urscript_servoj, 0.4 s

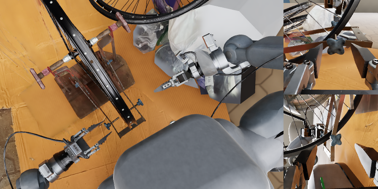R joints -46 25 -43 87 95 -21 -52, 254 -124 233, 9 96 -26, 15 -27 -95, 61. L joints 76 -48 -2 -74 -36 -44 67, 230 94 211, 14 -99 -3, -99 -14 -1, 43. Camera 98 27 1428, 14 -8 -99, -50 -87 0
servoj([-0.8038, 0.4311, -0.7526, 1.5160, 1.6501, -0.3746, -0.9045]) # right
rq_move(102) # right
servoj([1.3297, -0.8373, -0.0413, -1.2972, -0.6284, -0.7618, 1.1709]) # left
rq_move(146) # left

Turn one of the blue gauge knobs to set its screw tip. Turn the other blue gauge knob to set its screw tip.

rq_move(100) # right
servoj([1.3328, -0.8355, -0.0480, -1.2999, -0.6272, -0.7589, 1.1694]) # left
rq_move(144) # left
